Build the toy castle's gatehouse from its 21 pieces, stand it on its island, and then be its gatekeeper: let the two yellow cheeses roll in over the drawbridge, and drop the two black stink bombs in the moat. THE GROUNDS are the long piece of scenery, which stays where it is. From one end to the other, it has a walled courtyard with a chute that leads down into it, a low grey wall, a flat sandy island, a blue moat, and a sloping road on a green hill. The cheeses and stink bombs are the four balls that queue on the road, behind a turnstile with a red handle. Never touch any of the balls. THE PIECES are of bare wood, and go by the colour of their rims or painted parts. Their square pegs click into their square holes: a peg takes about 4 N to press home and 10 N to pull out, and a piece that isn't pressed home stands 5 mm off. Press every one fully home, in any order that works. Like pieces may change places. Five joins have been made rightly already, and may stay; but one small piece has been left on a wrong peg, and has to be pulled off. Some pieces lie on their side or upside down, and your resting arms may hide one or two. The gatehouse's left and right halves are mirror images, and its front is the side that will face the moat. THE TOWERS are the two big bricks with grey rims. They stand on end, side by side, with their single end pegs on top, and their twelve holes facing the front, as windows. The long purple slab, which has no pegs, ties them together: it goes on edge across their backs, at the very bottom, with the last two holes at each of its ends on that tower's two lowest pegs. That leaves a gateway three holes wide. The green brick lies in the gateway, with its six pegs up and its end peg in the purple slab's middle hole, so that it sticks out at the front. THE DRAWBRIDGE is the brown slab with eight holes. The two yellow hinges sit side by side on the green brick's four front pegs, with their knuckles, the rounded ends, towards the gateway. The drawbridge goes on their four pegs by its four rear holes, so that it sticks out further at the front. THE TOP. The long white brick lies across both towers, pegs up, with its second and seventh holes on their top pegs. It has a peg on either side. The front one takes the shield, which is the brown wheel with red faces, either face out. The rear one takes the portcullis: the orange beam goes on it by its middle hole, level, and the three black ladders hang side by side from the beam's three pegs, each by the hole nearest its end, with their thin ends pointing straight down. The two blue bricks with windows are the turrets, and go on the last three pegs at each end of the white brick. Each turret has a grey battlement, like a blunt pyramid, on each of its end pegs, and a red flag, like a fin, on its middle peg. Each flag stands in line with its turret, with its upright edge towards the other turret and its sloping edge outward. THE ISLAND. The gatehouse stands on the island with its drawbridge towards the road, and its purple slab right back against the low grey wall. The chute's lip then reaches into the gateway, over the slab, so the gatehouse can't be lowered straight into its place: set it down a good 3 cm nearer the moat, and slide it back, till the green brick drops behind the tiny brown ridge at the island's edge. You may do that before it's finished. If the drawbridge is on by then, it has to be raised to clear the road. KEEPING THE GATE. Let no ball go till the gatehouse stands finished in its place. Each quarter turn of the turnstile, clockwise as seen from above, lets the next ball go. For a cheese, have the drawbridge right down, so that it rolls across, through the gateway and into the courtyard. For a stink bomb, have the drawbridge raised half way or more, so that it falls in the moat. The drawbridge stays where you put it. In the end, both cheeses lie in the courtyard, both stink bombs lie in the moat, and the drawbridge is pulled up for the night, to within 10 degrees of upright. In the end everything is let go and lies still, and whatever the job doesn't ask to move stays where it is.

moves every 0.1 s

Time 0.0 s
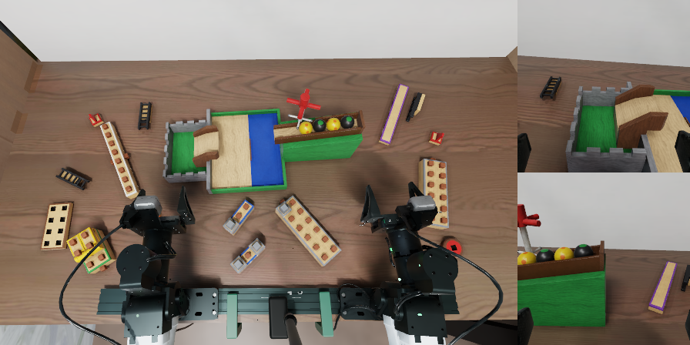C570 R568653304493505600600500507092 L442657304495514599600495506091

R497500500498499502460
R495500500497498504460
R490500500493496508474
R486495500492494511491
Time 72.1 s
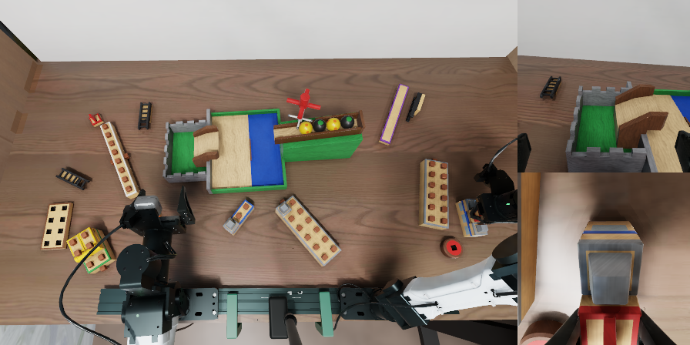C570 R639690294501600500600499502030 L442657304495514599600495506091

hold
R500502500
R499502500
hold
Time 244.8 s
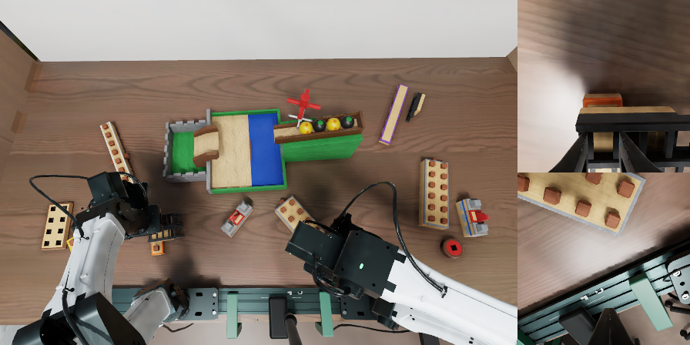C570 R533669261500600499588499452000 L425690291496599516599501516019

hold
hold
hold
hold
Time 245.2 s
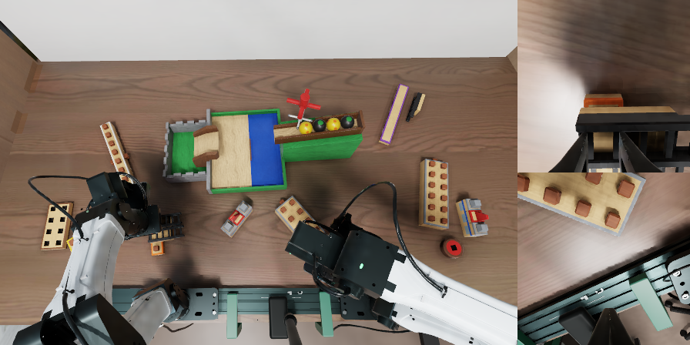C570 R533669261500600499588499452000 L424690291496599517599501516019

hold
hold
hold
L500501500
L500503499
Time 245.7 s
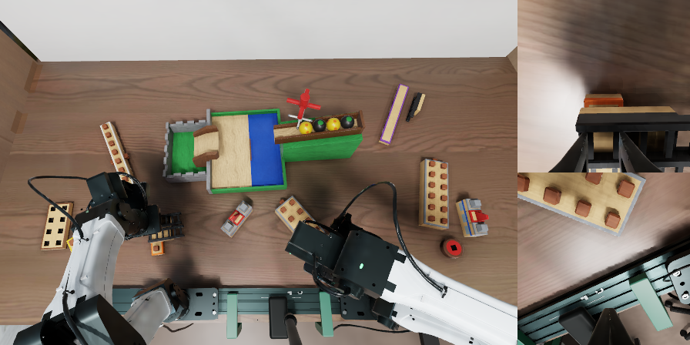C570 R533669261500600499588499452000 L424690291496598517599501517019

L500504499499500499490
L501504498
L501503499
L501503499
L501505499
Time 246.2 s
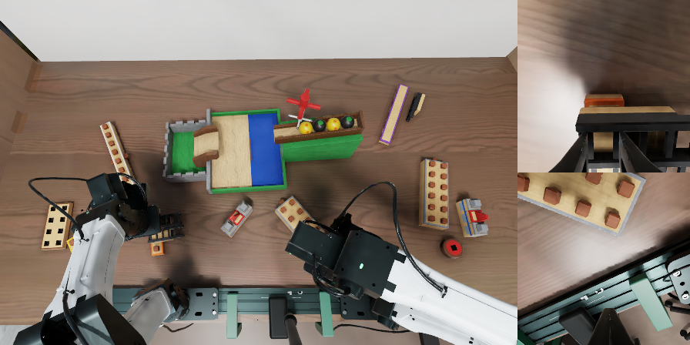C570 R533669261500600499588499452000 L424691290496598517598501517019

L501507499
L501508498498501499490
L501508498497501499490
L501506498497501499490
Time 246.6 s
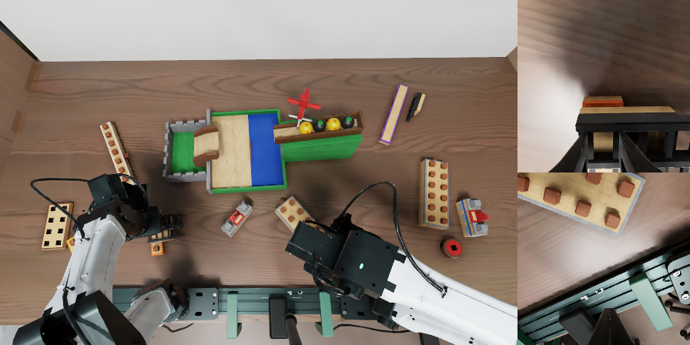C570 R533669261500600499588499452000 L424692290496598517598501518019

L501505498
L501504499
L501504499
L501503499
L501503499
L501503499
L501503499
L501503499
L501503499
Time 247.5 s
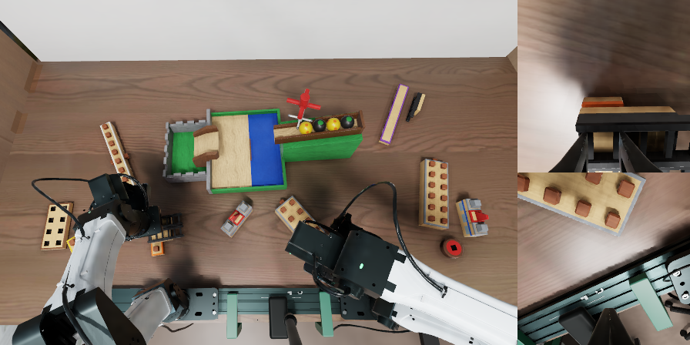C570 R533669261500600499588499452000 L424692290496599516598501518019

L501502499
L501505498
L500508497500500500490
L502511494498500500490
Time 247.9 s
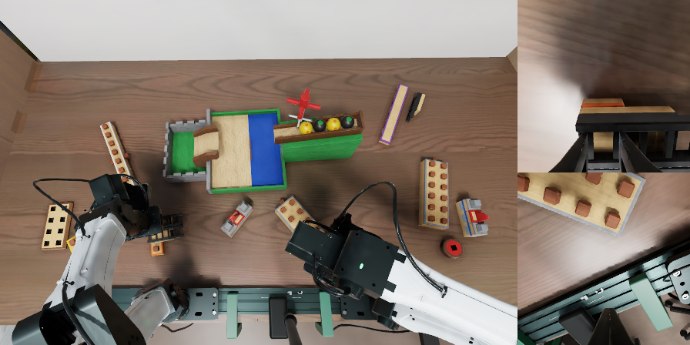C570 R533669261500600499588499452000 L424693290496599516598501518019

L503512491496500499490
L504513489495500498490
L505514487495500498490
L505513488495500498490
L505513488495500498490
L505513488495500498490
L505512488495500498490
L504508492497500499490
L502504495499500499490
L501501497500500500490
L501500499
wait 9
L500499499
L499497499
L499497500500500500514
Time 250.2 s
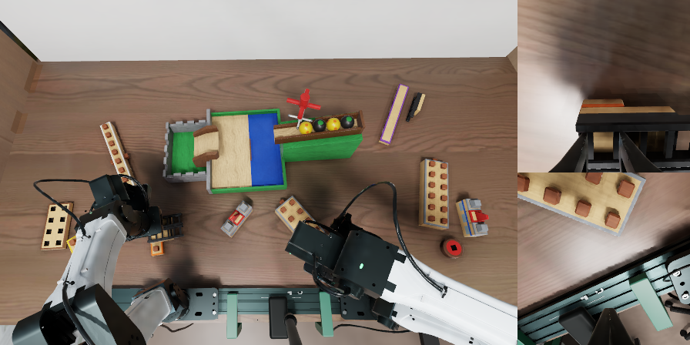C570 R533669261500600499588499452000 L424693290496599517598501518020

L499497500501500500510
L499497501501500500506
L498497502
L498497502
L498497502
L498497502
L498497502
L498497501
L498497502
L498497502
L499497502
L499497502
L498497502
L499497502
L499497502
L499497502
L499497502
L499497502
L499497502
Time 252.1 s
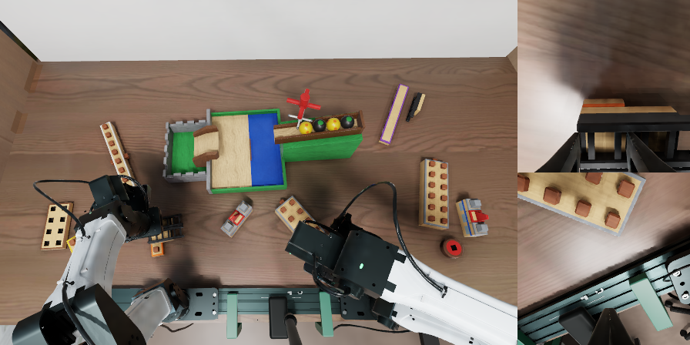C570 R533669261500600499588499452000 L424693290497599516598500518029

L498497502
L498497502
L498498502
L500500500500500500500
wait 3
R497493502501501501500 L500492499
R493485505502501502500 L500485498
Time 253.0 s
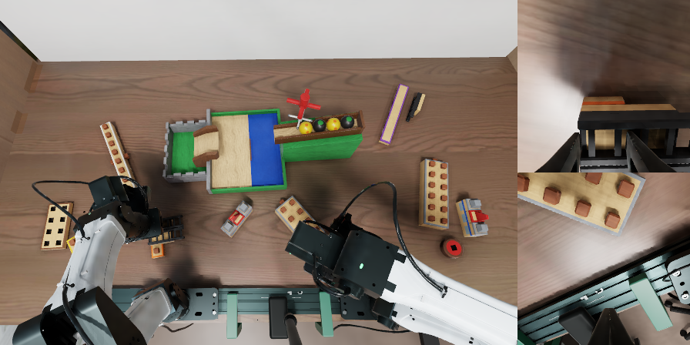C570 R533669261500600499588499452000 L425693288498599514598500519029

R485476516505499506540 L499477500
R477470526508498510540 L497473504503500502500
R477473534510496510533 L496480506504500502500
R478477538511493509511 L496489507504500502500
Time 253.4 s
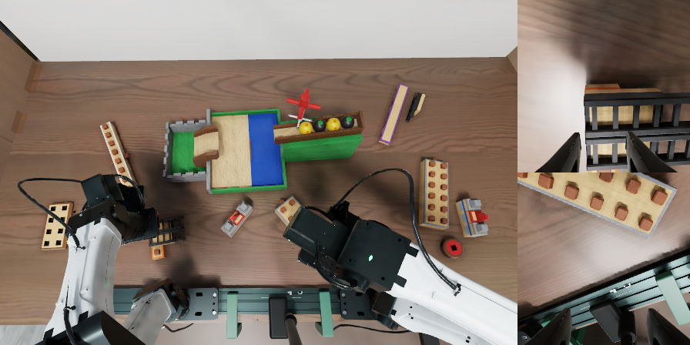C570 R527661268490599506587511452047 L425686287497599514598500519029

R479480541512492509505 L497495505
R487485529509493505500 L497496504
R489486529510492504500 L497496504
R488485536512492505500 L498496504
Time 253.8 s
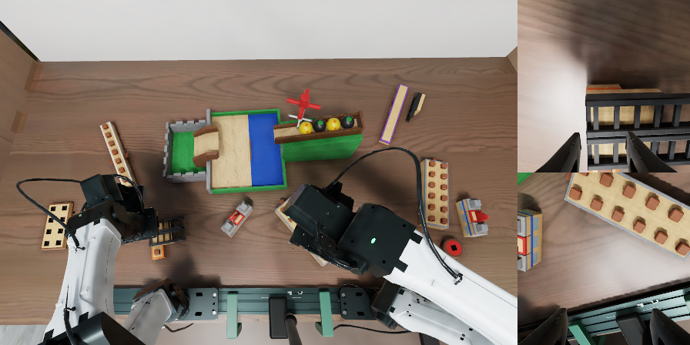C570 R522657278482597514588522458049 L425686287497599514598500519029

R486483544514491506500 L498496504
R491487532511492503500 L498496504
R494488532511492501500 L498496504
R494486537513493501500 L498496504
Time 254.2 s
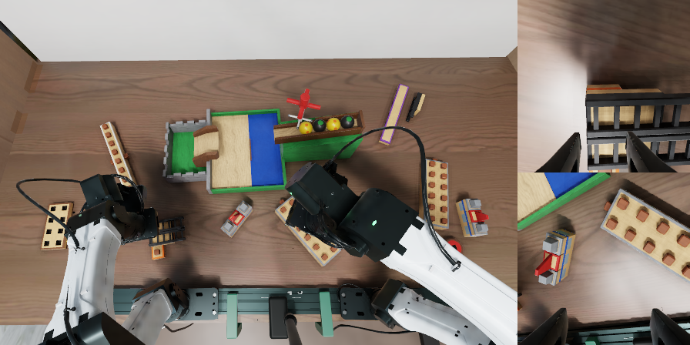C570 R519654289476594523589531466049 L425686287497599515598500519029

R493483546516493502500 L498496504
R496487533512494501500 L498496504
R499488533512494499500 L498497503
R500487539513494499500 L499499502
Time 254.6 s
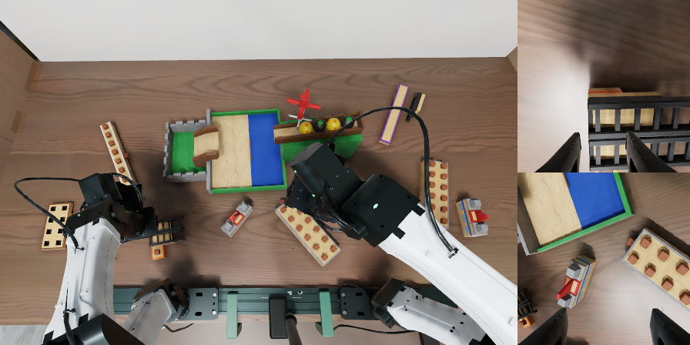C570 R518652300473590533589537474049 L424685288496599516598501519029

R500484547516494500500
R501487534512494499500
R504488533512494497500
R505487538514495497500
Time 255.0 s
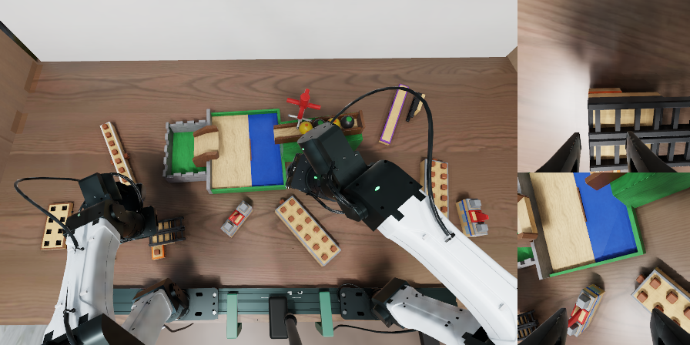C570 R518649312471585543590540482049 L424685288496599516598501519029

R507485546516495497500
R506488533511496496500
R509488533511496495500
R511486538513496495500
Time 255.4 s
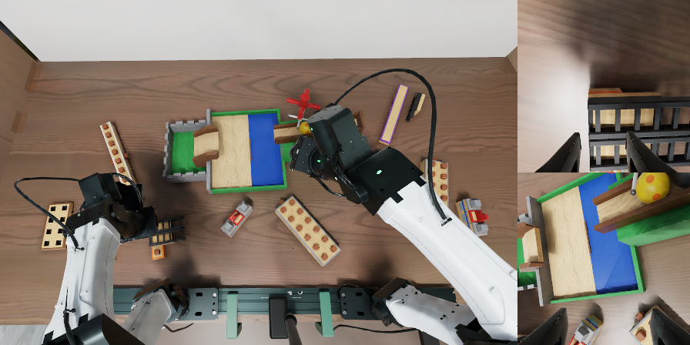C570 R521647323472581552591540488049 L424685288496599516598501519029

R514485545516497495500
R510488532512497495500
R513490530511497494500
R516488535512497493500
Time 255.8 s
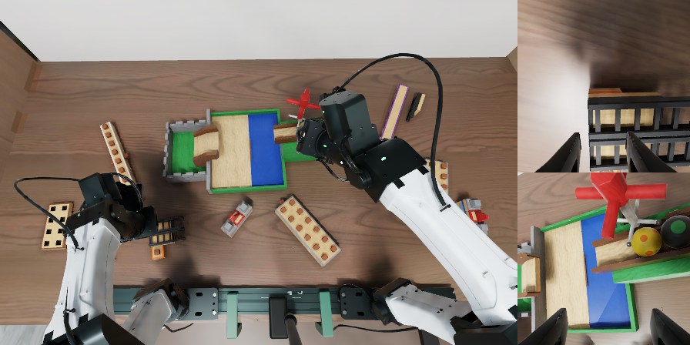C570 R525645333473575561592538494049 L424685288496599516598501519029

R521488542514498492500
R514490531510498493500
R517490529510498492500
R520488533512499492500
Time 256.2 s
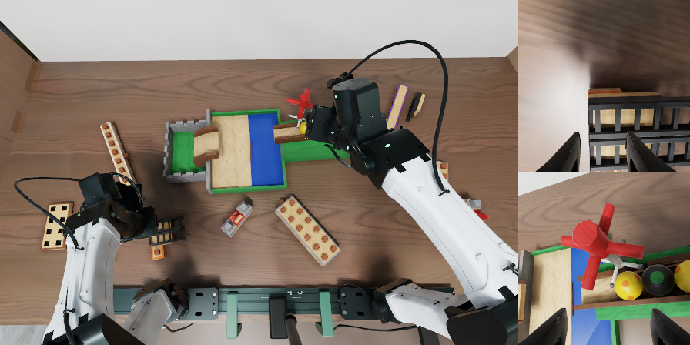C570 R531644343477569568595533498049 L424685288496599516598501519029

R526488539514500491500
R519491528509499493500
R521493526508499492500
R524491530510500491500
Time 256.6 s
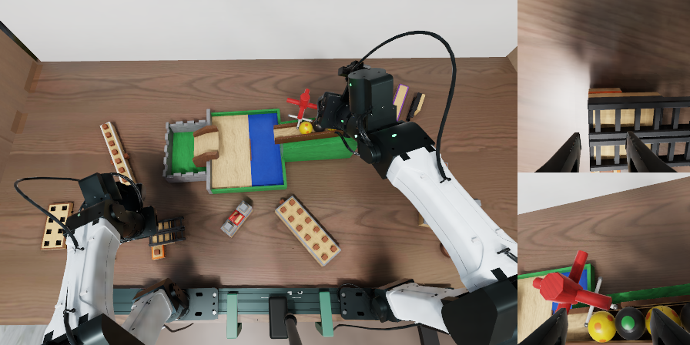C570 R538643352483564575596527500049 L424685288496599516598501519029

R530490536512501490500
R522493525508500492500
R524494524507501491500
R527493526509501491500
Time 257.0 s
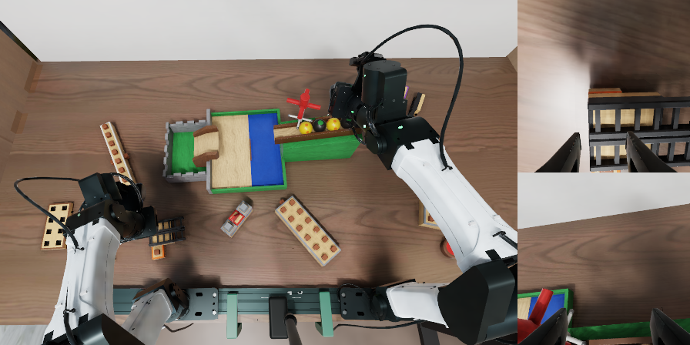C570 R546643360488558581598520500049 L424685288496599516598501519029

R534494531510502489500
R526496522506502491500
R527500520505502491500
R530497522507502491500
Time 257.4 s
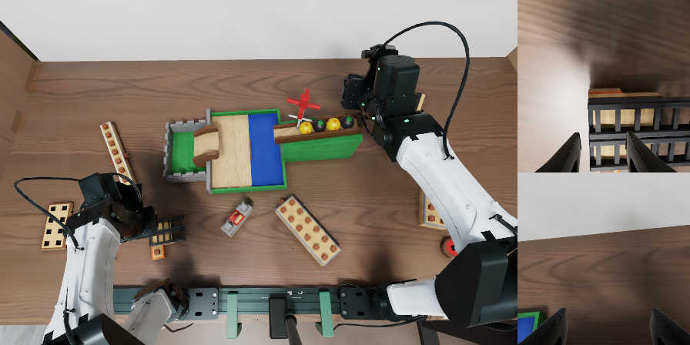C570 R556643367495552585599512498049 L424685288496599516598501519029

R539498526508504489500
R528501518504502491500
R528505516503502491500
R531503517505503491500
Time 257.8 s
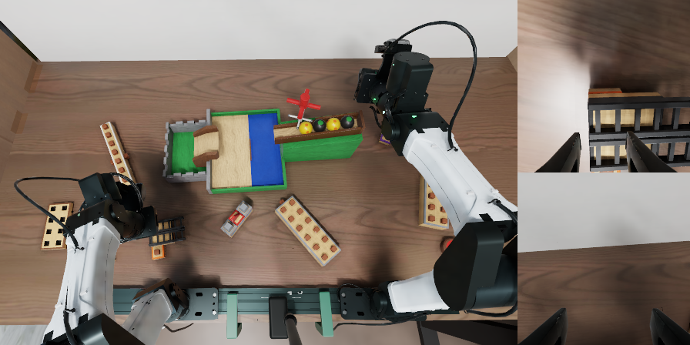C570 R566644373502547588600505495049 L424685288496599516598501519029

R540505519506505490500
R529508513502504492500
R530514510500504493500
R533515510501504493500
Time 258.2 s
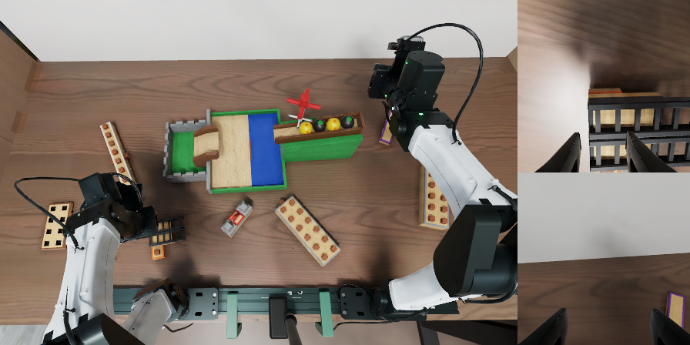C570 R576645378510542590599498490050 L424685288496599516598501519029

R541518512502505492500
R530518507500504493500
R527524504498504494500
R530527503498505495500
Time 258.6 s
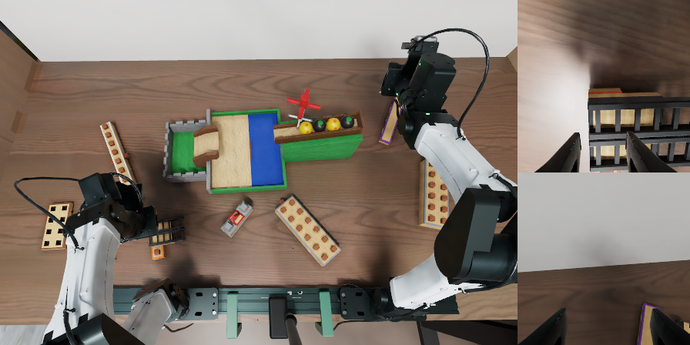C570 R586647381517538591599493485050 L424685288496599516598501519029

R538532503498506495500
R530530500496505496500
R528533498496505497500
R528533498497506497500
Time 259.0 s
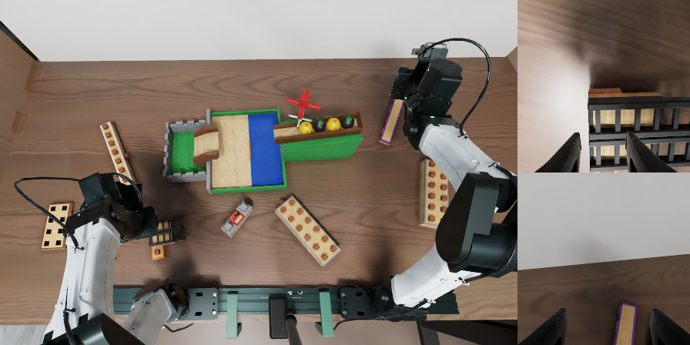C570 R596653382524537590597490479050 L424685288496599516598501519029

R533539497496507498500
R526536496495506499500
R523536494495506500500
R523536493497506501500
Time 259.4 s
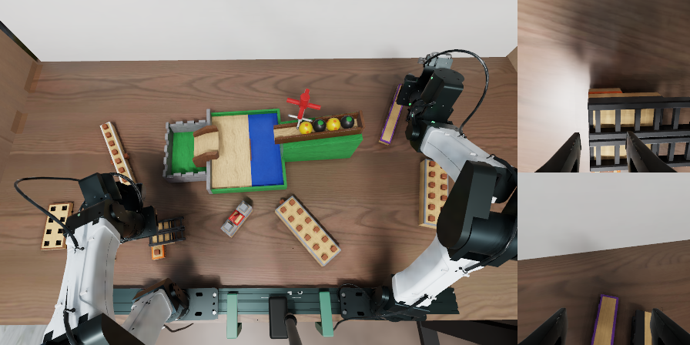C570 R604661381529538588596489473050 L424685288496599516598501519029

R527544491496507503500
R521540491495506503500
R517541490495507505500
R514538491497507506500
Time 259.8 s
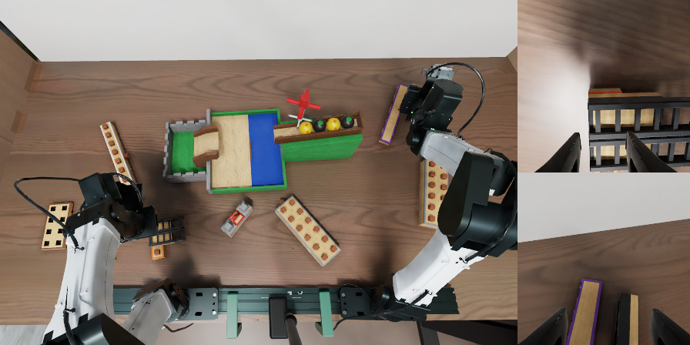C570 R611671380533541585594490468050 L424685288496599516598501519029

R515541489497508507500
R513538488496507506500
R510533489496506506500
R507527491498505506500
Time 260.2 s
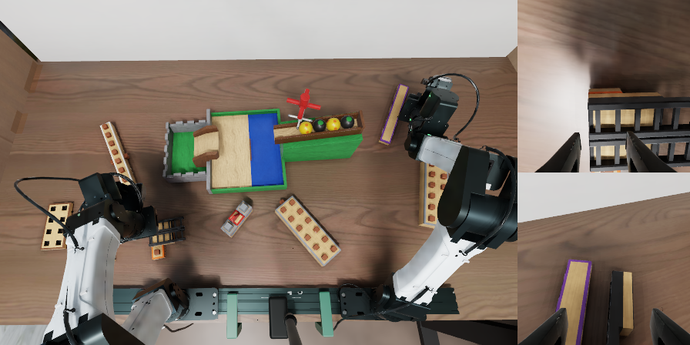C570 R614680377536545582593494463050 L424685288496599516598501519029

R507526491498505506500
R506526490497505506500
R505524491497504505500
R505520492498504504500
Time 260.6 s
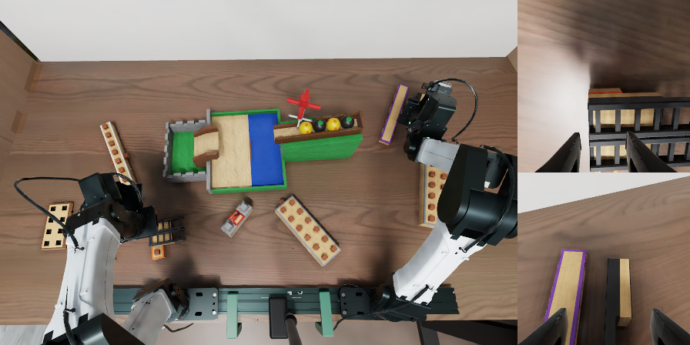C570 R615684376536547580592497460050 L424685288496599516598501519029

R505520495498503504500
R506520497498503503500
R506519498498503503500
R506515500499503502500
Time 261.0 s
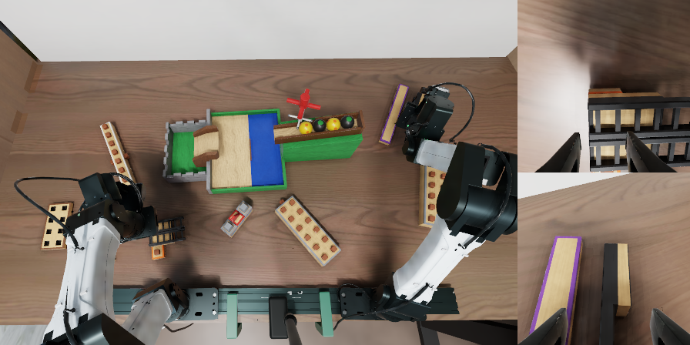C570 R615689375536550578591498459050 L424685288496599516598501519029

R506508501500503502500
R506505502
R506502503
R506501503
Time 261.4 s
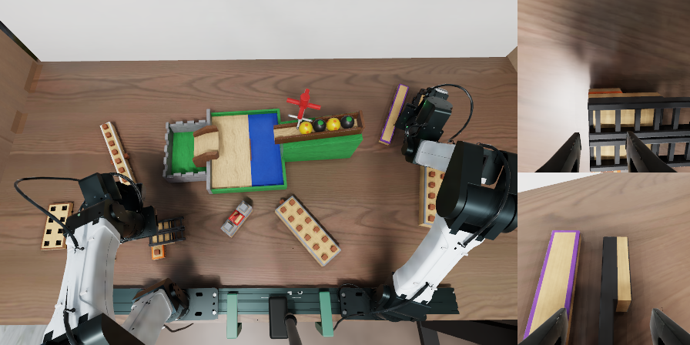C570 R615690375536551578591499459050 L424685288496599516598501519029

R506501503
R506501503
R506501503
R506501503
R506501503
R506501503
R504500502
R502498502
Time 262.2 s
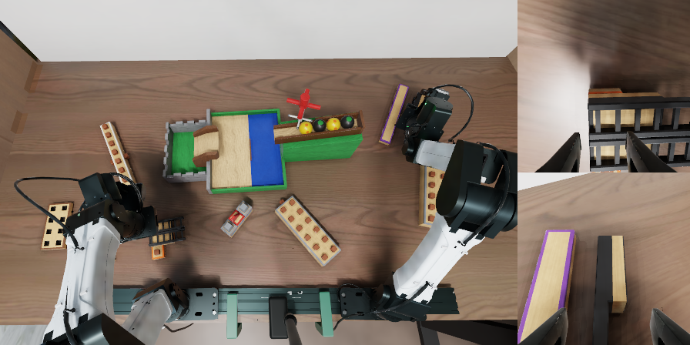C570 R616691375537551577590499457050 L424685288496599516598501519029

R501498502
R501498502
R501498502
R501498502
R501498502
R501498502
R501499501
R500499501
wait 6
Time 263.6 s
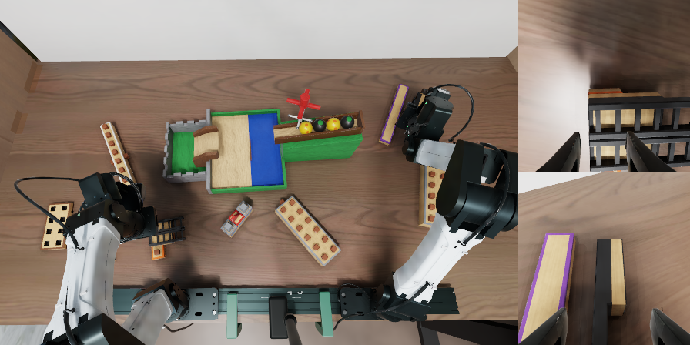C570 R617690375537551578590499457050 L424685288496599516598501519029

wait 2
R504504508
R507507514
R507508513
R507509510
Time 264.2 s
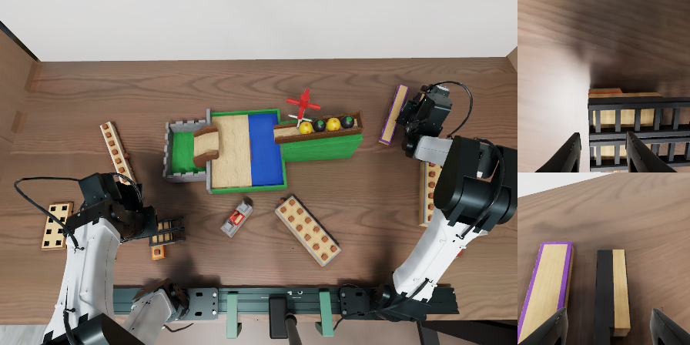C570 R618692380538550578590500456050 L424685288496599516598501519029

R506508509
R505508509
R504508507
R503507506
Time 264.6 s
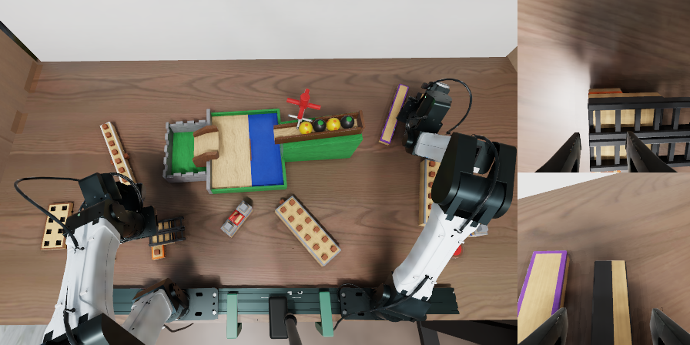C570 R620694383538549578590500456050 L424685288496599516598501519029

R502505503
R502506503
R502507504
R502508504
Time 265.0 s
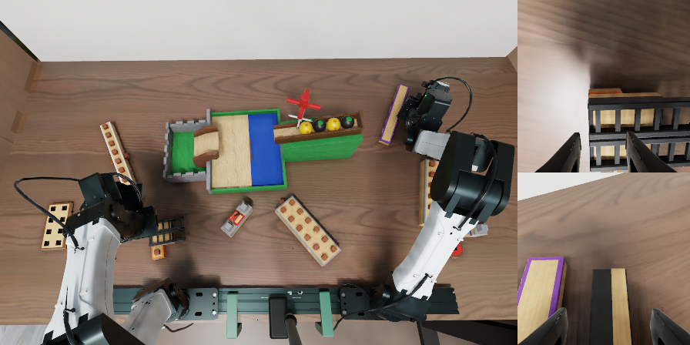C570 R621695385539549578590500456050 L424685288496599516598501519029

R501507502
R500504500
R499503500
R499503499
R499503499
R499503499
R499503499
R499503499
R499503499
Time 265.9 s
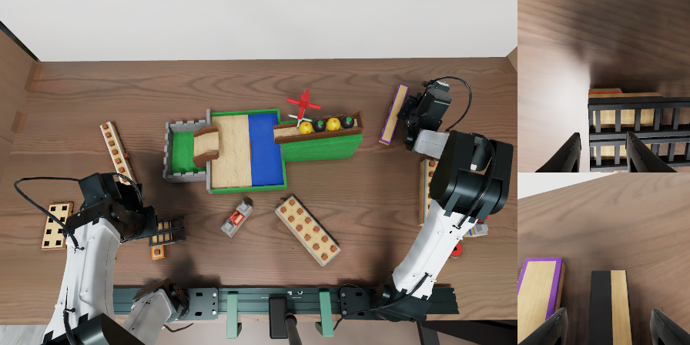C570 R622695385539550578590500456050 L424685288496599516598501519029

R499503499
R499502499
hold
hold
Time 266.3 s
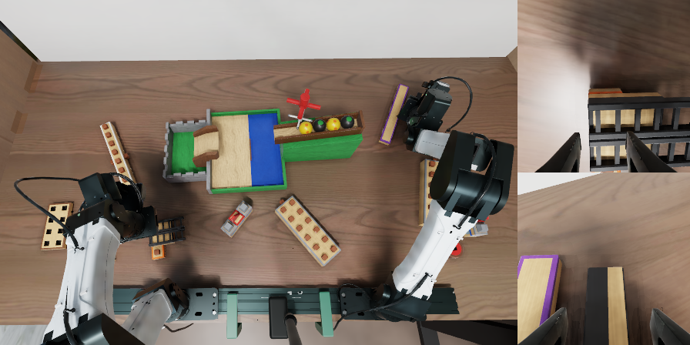C570 R622696385539550577589500455050 L424685288496599516598501519029

R498501500
R498501500
hold
hold
hold
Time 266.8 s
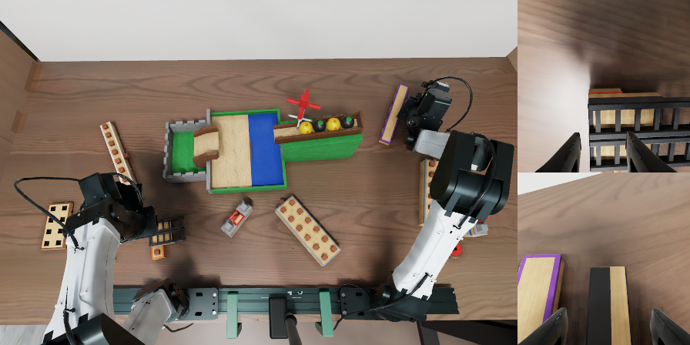C570 R622696385538550578590500456050 L424685288496599516598501519029

hold
hold
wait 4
R500500500500500500460
R500501500500500500460
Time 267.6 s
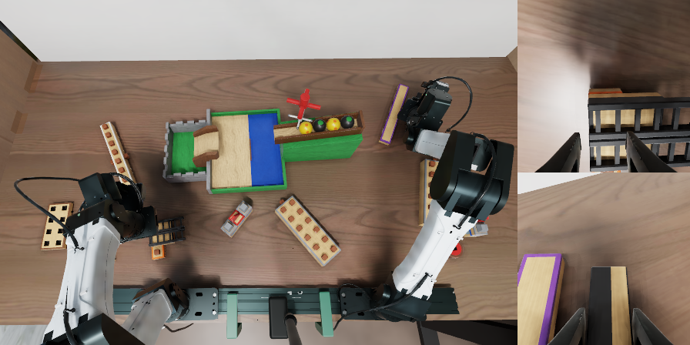C570 R622696385538550578590500456026 L424685288496599516598501519029

R500501500500500500482
R500500500500500500488
R500501500500500500488
R500500500500500500488
R500492500
R500484500
R500470500499500501490
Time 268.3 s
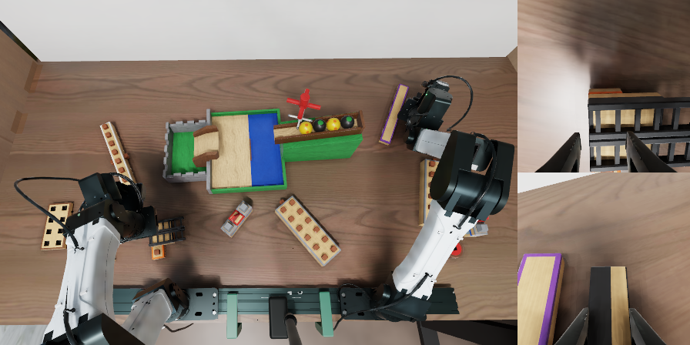C570 R622696385537552577590499456023 L424685288496599516598501519029

R500457500498500503490
R494451497495499506490
R489445497495499508490
R482445494495498509490
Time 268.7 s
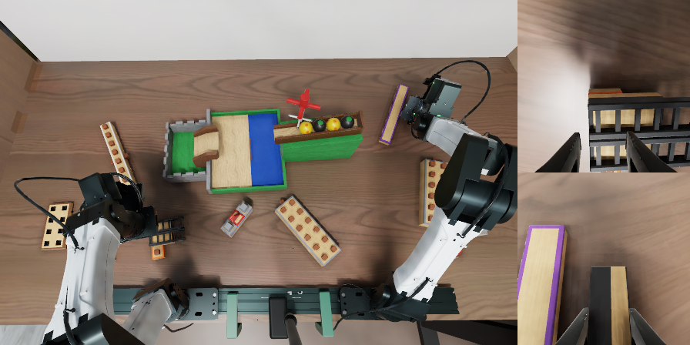C570 R619692379531569565591498458023 L424685288496599516598501519029

R476447493495499510490
R471456487494499512490
R467463485493499512490
R464468483493498512490
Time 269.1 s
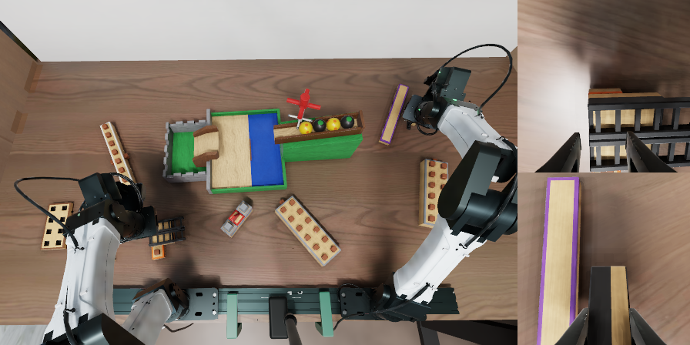C570 R611688370520585549591502459023 L424685288496599516598501519029

R465469483493498511490
R474469492499499508490
R475470491499500507490
R473473484495500508490
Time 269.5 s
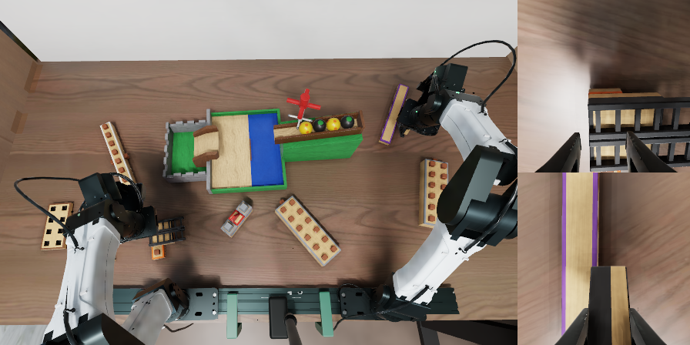C570 R603687361510593536591506460023 L424685288496599516598501519029

R475474486496500507490
R475473487497501507490
R474474482495501507490
R476475484496501506490
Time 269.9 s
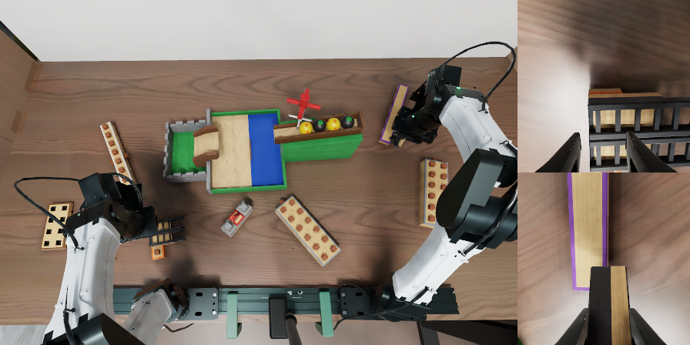C570 R596687351502598521591507459023 L424685288496599516598501519029

R476476484496501506490
R475477479494501506490
R478478482496501506490
R477479482496501506490
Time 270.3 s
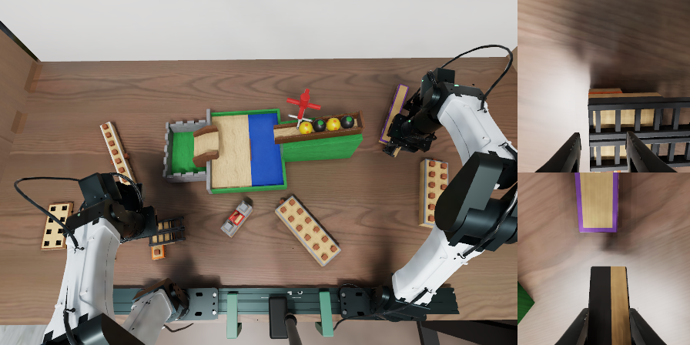C570 R590685342494600507590508458023 L424685288496599516598501519029

R476481476493502506490
R478483479494502505490
R478486478493502505490
R478488471490502505490
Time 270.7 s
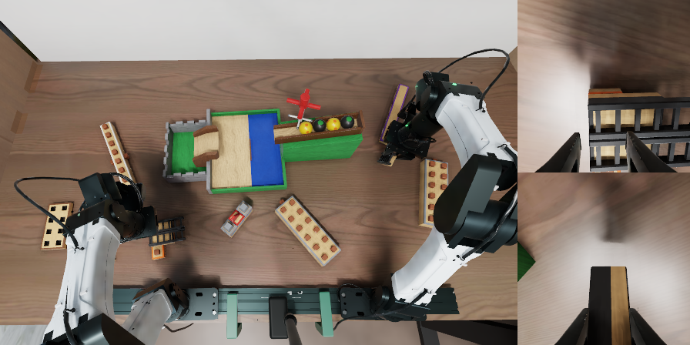C570 R585684333488599494589508456023 L424685288496599516598501519029

R481489476493502504490
R480492473492502504490
R478494465488502505490
R482495471490501504490
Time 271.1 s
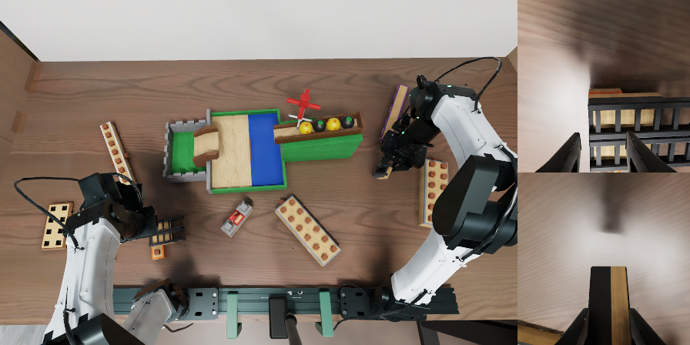C570 R580683324483597480589506454023 L424685288496599516598501519029

R483499472491501504490
R482501467488502504490
R481506459485502504490
R483508464487501503490
